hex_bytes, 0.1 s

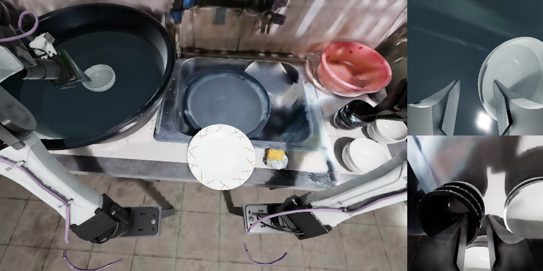R 563 451 272, -5 89 45, 90 23 -37, 25. L -455 500 436, 10 74 67, 93 -30 20, 45. Camera 752, 1 92 39, 100 -2 0

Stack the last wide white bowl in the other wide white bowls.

800800800800800800B487FD7FB7FD80080080078D
